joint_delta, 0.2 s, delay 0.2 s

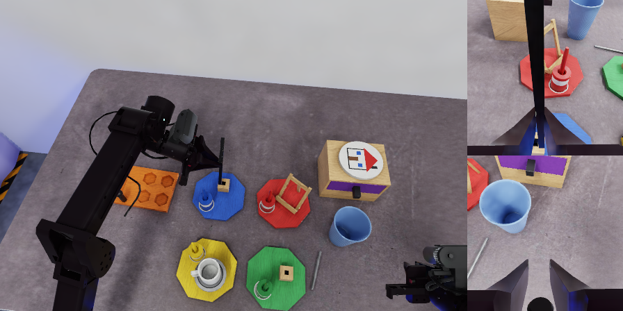R joints -6 65 64 -53 -8 -12, 295 -315 202, 57 7 -82, 14 -99 1, 20. L joints -9 146 145 -75 57 69, 497 84 150, 1 -85 -53, -100 -5 6, 7. Camera 152 -4 782, 51 7 -86, 12 -99 -1

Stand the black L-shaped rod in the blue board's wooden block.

R500500500500500500501 L506516490526540545493
